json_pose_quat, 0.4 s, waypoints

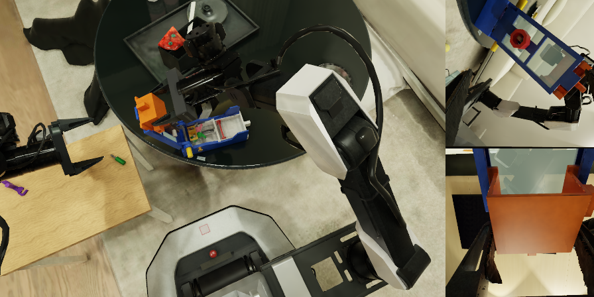R 468 -4 232, 12 94 -33, -99 13 0, 60. L 485 150 157, 10 -92 -38, 55 -27 79, 100. Camera 157 -33 742, 31 -13 -94, -39 -92 0
{"right": {"position": [0.468, -0.004, 0.232], "rotation": [0.434, -0.538, 0.613, 0.383], "gripper": 0.060}, "left": {"position": [0.485, 0.150, 0.157], "rotation": [0.542, 0.789, 0.264, -0.121], "gripper": 0.100}}

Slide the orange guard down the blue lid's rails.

{"right": {"position": [0.467, -0.009, 0.219], "rotation": [0.433, -0.537, 0.615, 0.382], "gripper": 0.047}, "left": {"rotation": [0.542, 0.789, 0.264, -0.120], "gripper": 0.101}}
